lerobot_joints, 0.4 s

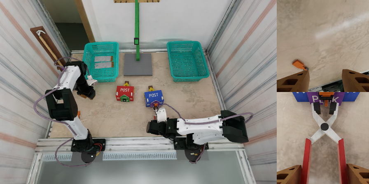R joints 81 68 30 -38 34 67, 127 -122 48, 58 9 -81, 16 -99 0, 52. L joints 3 100 81 -83 2 25, 269 316 112, -22 -4 -97, -35 -93 12, 37. Camera -172 -3 950, 49 0 -87, -1 -100 -1
{"right_j1.pos": 81.1, "right_j2.pos": 68.1, "right_j3.pos": 30.0, "right_j4.pos": -38.4, "right_j5.pos": 33.5, "right_j6.pos": 66.8, "right_grip.pos": 56, "left_j1.pos": 2.8, "left_j2.pos": 100.4, "left_j3.pos": 81.4, "left_j4.pos": -83.2, "left_j5.pos": 2.0, "left_j6.pos": 24.9, "left_grip.pos": 40}

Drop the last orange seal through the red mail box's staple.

{"right_j1.pos": 81.1, "right_j2.pos": 68.1, "right_j3.pos": 30.0, "right_j4.pos": -38.4, "right_j5.pos": 33.5, "right_j6.pos": 66.8, "right_grip.pos": 54, "left_j1.pos": 9.9, "left_j2.pos": 104.2, "left_j3.pos": 81.1, "left_j4.pos": -88.3, "left_j5.pos": 0.9, "left_j6.pos": 11.0, "left_grip.pos": 41}
